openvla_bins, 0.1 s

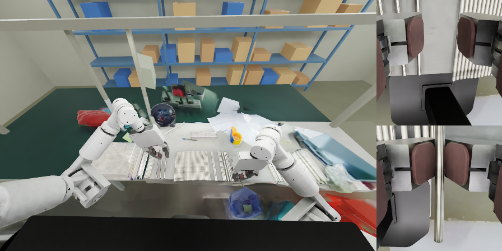R 315 331 808, 1 69 73, 100 1 -2, 17. L -164 206 864, 27 65 71, 96 -20 -18, 44. Base. Camera 886, -1 -69 -73

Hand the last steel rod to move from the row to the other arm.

128 131 128 128 128 128 41 128 128 128 128 128 128 119 128 128 128
